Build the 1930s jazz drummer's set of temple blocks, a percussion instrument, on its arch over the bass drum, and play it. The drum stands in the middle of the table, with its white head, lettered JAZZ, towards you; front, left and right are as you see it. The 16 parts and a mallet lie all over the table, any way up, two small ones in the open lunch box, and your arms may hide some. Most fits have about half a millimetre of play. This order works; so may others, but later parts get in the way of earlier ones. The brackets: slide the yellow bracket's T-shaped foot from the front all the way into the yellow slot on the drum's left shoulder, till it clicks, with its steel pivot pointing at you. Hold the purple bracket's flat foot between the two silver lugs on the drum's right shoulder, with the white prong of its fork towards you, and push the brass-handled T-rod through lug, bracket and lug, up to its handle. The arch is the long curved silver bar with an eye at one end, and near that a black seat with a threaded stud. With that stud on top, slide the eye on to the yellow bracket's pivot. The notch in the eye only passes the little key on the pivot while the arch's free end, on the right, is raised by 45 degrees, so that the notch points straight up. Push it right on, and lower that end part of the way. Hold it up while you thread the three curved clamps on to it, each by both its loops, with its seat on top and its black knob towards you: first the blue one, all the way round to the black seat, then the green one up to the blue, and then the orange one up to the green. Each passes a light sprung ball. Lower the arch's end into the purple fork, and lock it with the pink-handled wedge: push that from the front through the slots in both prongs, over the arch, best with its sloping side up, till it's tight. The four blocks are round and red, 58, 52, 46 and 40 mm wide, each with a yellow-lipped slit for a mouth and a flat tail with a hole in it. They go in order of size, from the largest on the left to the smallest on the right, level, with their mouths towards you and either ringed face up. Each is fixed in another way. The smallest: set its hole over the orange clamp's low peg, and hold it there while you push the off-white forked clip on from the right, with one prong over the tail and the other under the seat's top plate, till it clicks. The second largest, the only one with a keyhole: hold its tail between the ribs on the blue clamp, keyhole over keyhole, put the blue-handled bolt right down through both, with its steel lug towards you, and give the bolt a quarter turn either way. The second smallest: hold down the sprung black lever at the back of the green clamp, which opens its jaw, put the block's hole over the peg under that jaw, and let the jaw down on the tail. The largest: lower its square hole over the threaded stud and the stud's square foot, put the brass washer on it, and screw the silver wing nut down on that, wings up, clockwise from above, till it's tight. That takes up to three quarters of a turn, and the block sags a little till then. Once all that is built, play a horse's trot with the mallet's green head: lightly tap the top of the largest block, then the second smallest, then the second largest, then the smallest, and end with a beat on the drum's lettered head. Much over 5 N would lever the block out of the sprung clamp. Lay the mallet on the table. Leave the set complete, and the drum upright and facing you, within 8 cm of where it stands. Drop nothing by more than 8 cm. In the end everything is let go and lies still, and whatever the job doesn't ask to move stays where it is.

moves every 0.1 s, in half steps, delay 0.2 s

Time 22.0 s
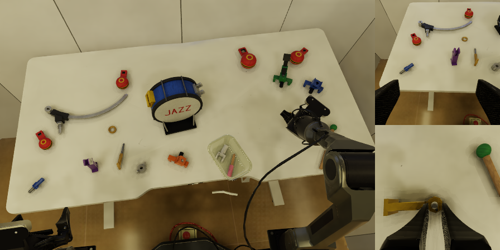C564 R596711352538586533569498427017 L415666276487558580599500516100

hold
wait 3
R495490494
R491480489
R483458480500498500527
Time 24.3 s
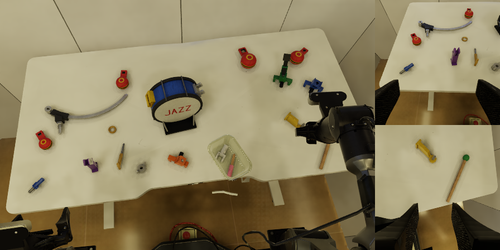C564 R589671328520594527598479502043 L415666276487558580599500516100

R503534553499466504500
R506538560500464506500
R506528552501470504500
R503532555501468504500
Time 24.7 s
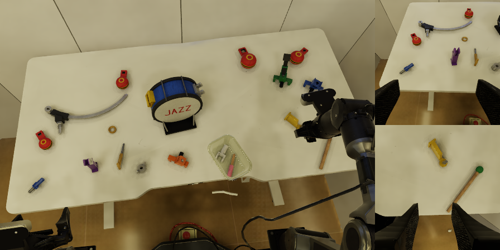C564 R589680335511597524596483524043 L415666276487558580599500516100

R506540560499464504500
R506530552501470504500
R505534554501468504500
R507536556501466504500
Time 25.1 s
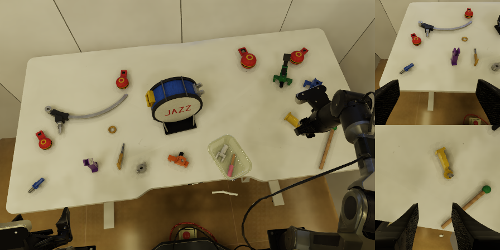C564 R590688341503598521590489542043 L415666276487558580599500516100

R506528550501470504500
R505526547501474504500
R504522543501476502500
R505522539499478502500
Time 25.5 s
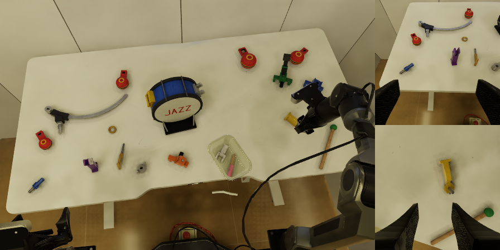C564 R590695347496598518582493557043 L415666276487558580599500516100

R505518535499482502500
R502512528501484502500
R502508523501488502500
R502506521501490502500
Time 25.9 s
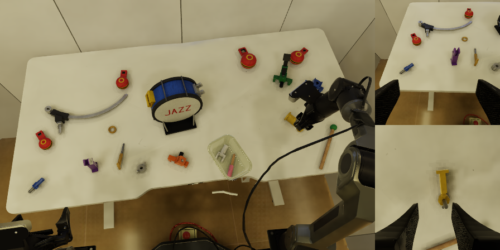C564 R591700352492598516575495566043 L415666276487558580599500516100

R503506520499490502500
R501504519499490502500
R501504517499492502500
R500502515499494502500
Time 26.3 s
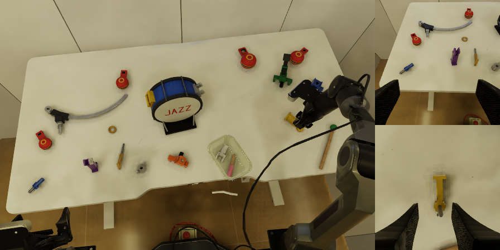C564 R591702354490598515571496571043 L415666276487558580599500516100

R499498510
R500494506
R500492506
R500492506
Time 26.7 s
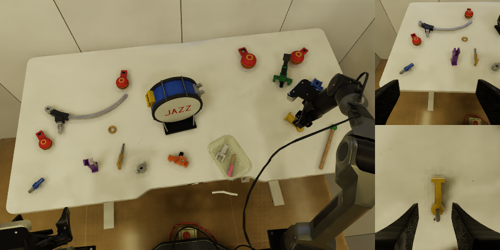C564 R591703355489599513569498573043 L415666276487558580599500516100

R500492506
R500492506
R498492506
R498492506
R498494506
R498494506
R499494504
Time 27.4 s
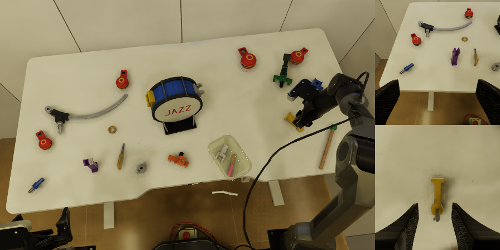C564 R591703356489598514569497572044 L415666276487558580599500516100

R499496504
R499496504
R499496504
R499496504
R499496504
R499496504
R499496502
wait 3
R499510502500502500476
R499520504500502500476
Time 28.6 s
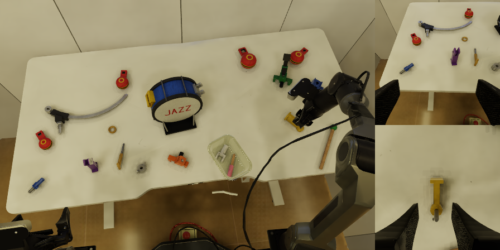C564 R591702356489598514569497572044 L415666276487558580599500516100

R498536506498504499487
R498544506
R496536505
R495534503
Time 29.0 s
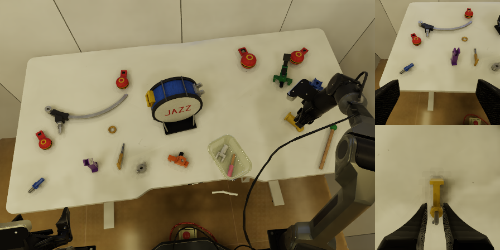C564 R592706356489599513569498572020 L415666276487558580599500516100

R494532500
R494528500
R494526500
R492524500
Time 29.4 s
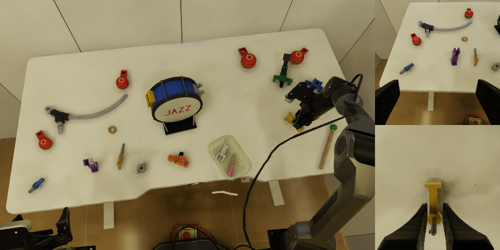C564 R592710357489599513570498571020 L415666276487558580599500516100

R492526500
R492524500
R492522500
R492522500
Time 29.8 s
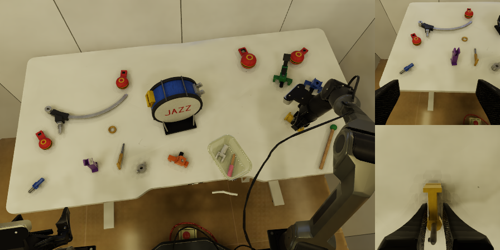C564 R592713357489599513570498571020 L415666276487558580599500516100

R492518498
R492514498
R493510496500500500481
R495508496500500500481
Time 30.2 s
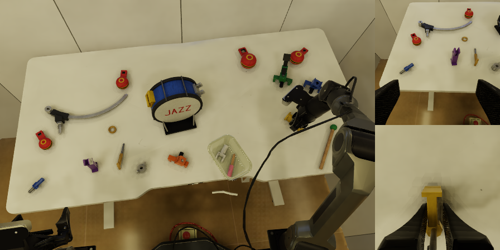C564 R591715357489599513570498571020 L415666276487558580599500516100

R495508496500500500491
R495508496500500500491
R495508496500500500492
R495508496
R495508496
R495508496
R495506496
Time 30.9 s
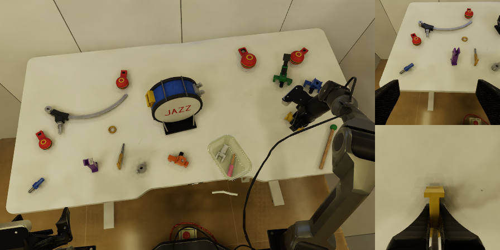C564 R591715358489599513571498571010 L415666276487558580599500516100

R495506496
R495506496
R495506496
R495508496
R495498496
R495488496
R492464493
R486440492501502502492
R464434479509508505492
R448436472517516507492
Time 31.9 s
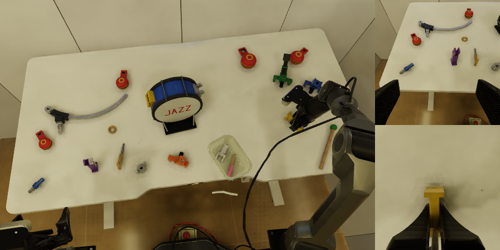C564 R590713357489599513571499571010 L415666276487558580599500516100

R446454472516516509492
R438462478520520510492
R432462484526522512492
R437466488524522509492
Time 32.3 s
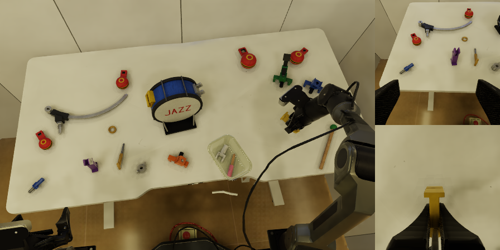C564 R582705352486597520576498565010 L415666276487558580599500516100

R441462518526520512492
R444458544527518514492
R446456557527516514492
R446452564527516514492
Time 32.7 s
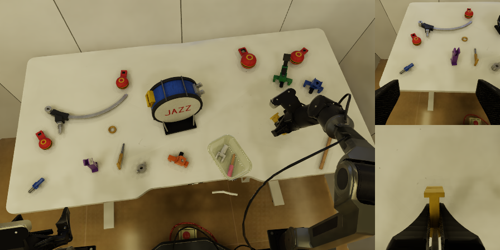C564 R571701352482593534583495556010 L415666276487558580599500516100

R447448568527516514492
R447444574529516517492
R464454558523512513492
R461456555521512512492
